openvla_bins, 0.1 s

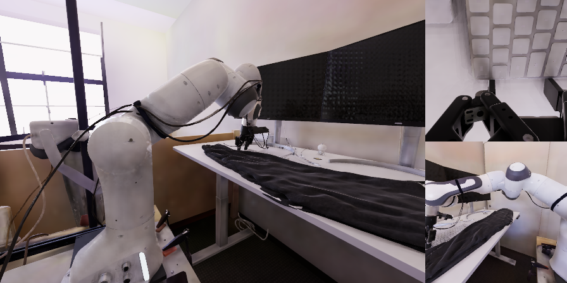R 187 53 1080, -14 92 37, -81 11 -58, 60. Camera 242, 0 -99 -17

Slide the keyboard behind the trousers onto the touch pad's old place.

131 129 124 125 128 126 172
